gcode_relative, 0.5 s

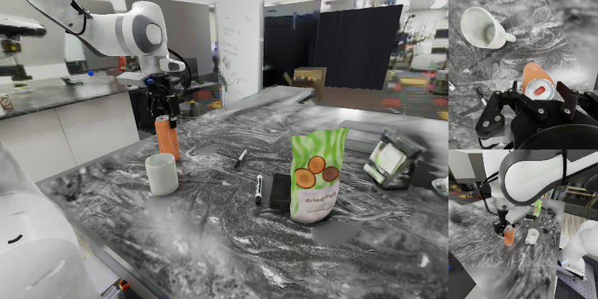R 428 273 131, -3 -1 -100, -1 100 -1, 87. Camera 33 -367 383, 65 62 -44, 67 -74 -5

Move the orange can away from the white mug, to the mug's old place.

G91 G1 X0.1 Y-0.1 Z0.4 A0.1 B0.2 C0.0 S35.1
